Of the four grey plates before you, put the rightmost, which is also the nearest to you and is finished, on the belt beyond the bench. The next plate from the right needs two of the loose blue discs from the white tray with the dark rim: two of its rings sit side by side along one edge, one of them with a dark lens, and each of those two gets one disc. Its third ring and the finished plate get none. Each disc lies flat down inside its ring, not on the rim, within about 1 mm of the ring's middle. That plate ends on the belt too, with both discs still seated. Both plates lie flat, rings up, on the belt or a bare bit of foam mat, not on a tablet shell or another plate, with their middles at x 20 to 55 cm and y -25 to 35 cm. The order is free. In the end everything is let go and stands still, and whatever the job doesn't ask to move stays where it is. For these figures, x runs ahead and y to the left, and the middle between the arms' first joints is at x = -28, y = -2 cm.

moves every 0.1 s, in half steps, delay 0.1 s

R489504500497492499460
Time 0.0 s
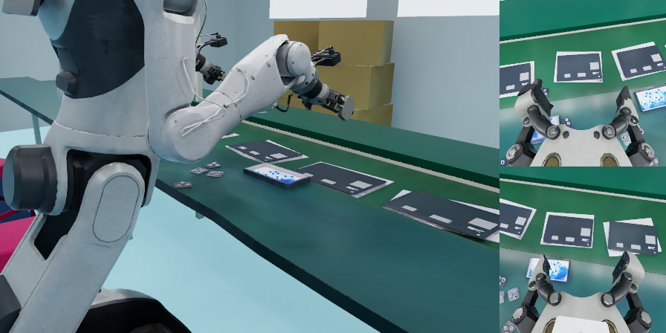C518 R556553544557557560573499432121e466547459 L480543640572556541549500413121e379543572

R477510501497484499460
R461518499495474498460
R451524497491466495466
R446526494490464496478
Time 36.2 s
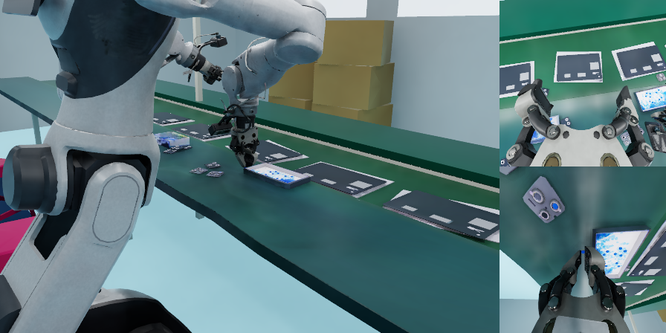C518 R497597563499600501580501560006e526501499 L480543640572556541549500413121e379543572

R421496509
R445496508
R457504505
R463508505
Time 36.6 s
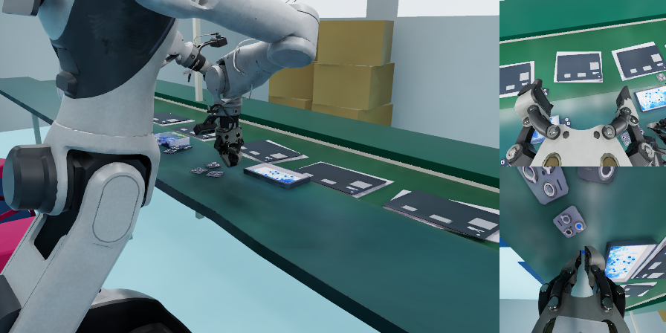C518 R485597565498600501579501561006e523503503 L480543640572556541549500413121e379543572

R461510505e487500525
R469508504e488496524
R478504505
R483502505
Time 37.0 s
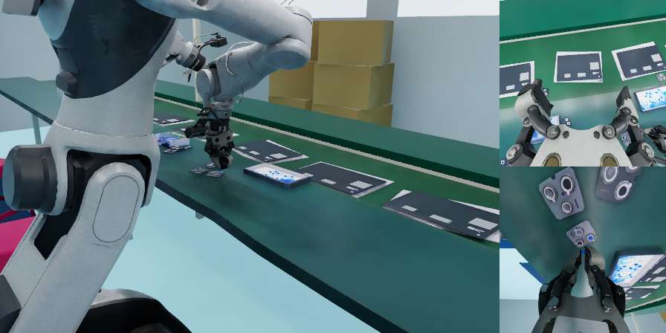C518 R479599565498600501579501561006e520504507 L480543640572556541549500413121e379543572

R484504502
R490508502
R498512501
R501514502
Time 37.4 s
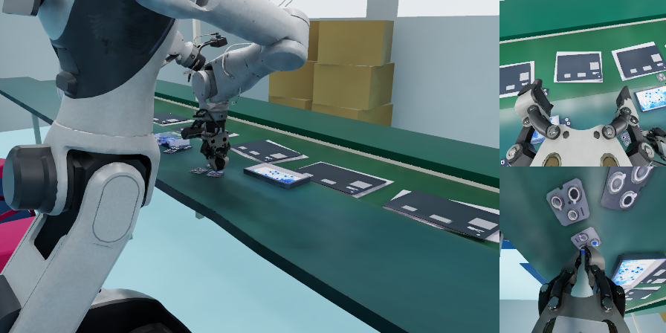C518 R476601565498600501579501561006e519505508 L480543640572556541549500413121e379543572

R500510500e498492510
Re499490509
R503496503
R503496503
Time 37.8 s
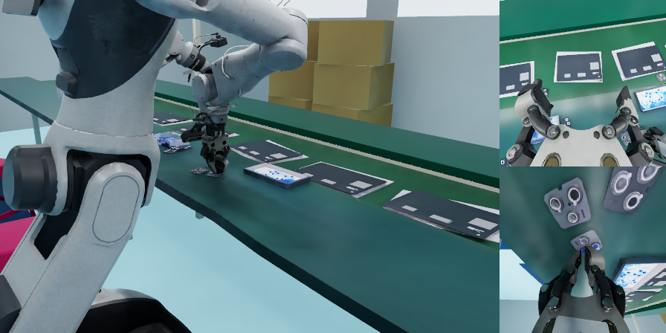C518 R476603565498600501579501561006e519505509 L480543640572556541549500413121e379543572

R503498503
R501498502
hold
hold
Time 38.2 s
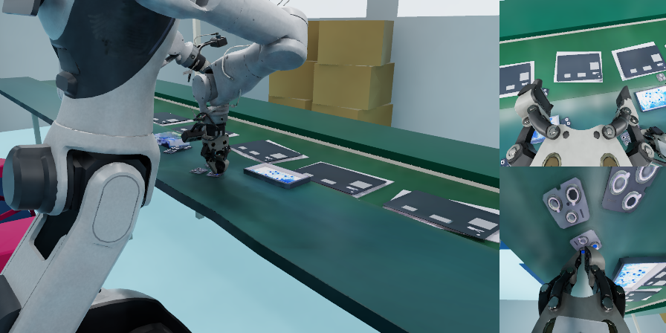C518 R476603565498600501579501561006e519505509 L480543640572556541549500413121e379543572

hold
R500498500500500500514
R500498500500500500508
hold
hold
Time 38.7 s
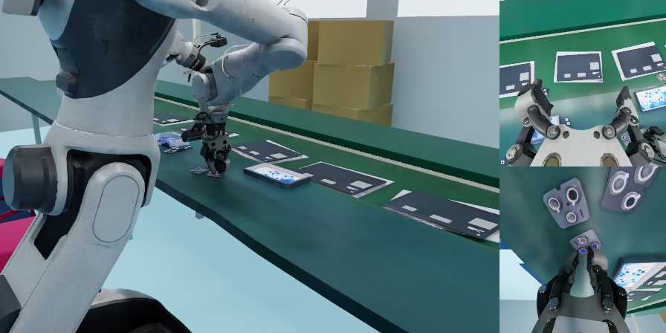C518 R476603565498600501579501561015e519505509 L480543640572556541549500413121e379543572

hold
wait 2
R500496500503506501500
R501492502504512500500
R501492502509522501500
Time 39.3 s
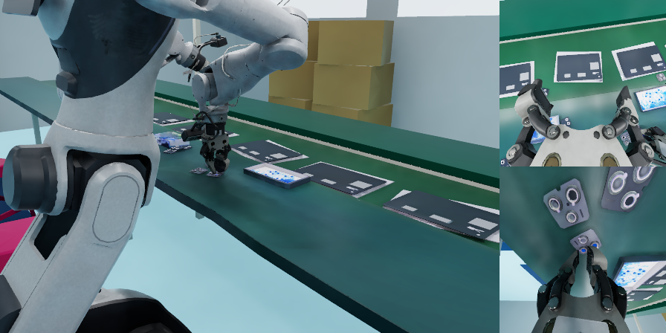C518 R476602565499600502581500559014e519505508 L480543640572556541549500413121e379543572

R500492500512530502500
R499494498512532504500
R497494499512532504500
R498496501512534504500
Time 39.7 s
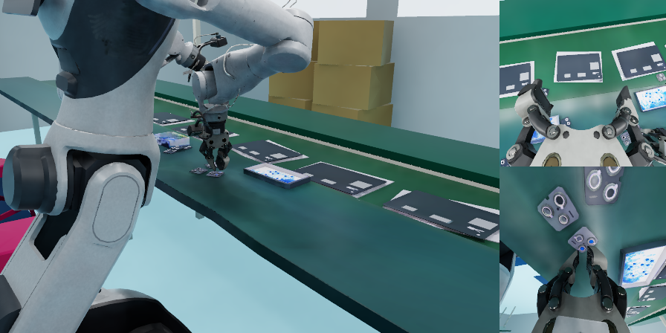C518 R477600566499599510591497540014e521506504 L480543640572556541549500413121e379543572

R496496502512534504500
R496496502512532504500
R494496502512532504500
R497498503512532504500
